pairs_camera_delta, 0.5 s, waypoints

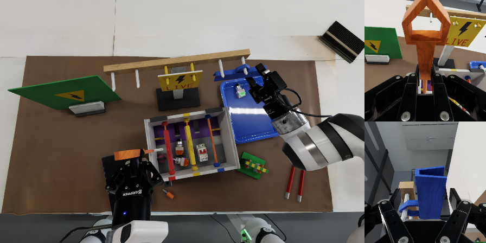R 233 -165 550, -52 -84 11, -4 16 99, 75. L -117 90 438, -11 -72 68, 98 -18 -4, 20. Camera 866, 2 -15 -99

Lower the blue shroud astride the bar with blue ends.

R: position x=-2 y=+0 z=+0 rotation rx=+1.0 ry=+1.4 rz=+0.4 grip=-75 | L: position x=+1 y=+2 z=+0 rotation rx=-1.5 ry=-0.1 rz=+0.0 grip=-20
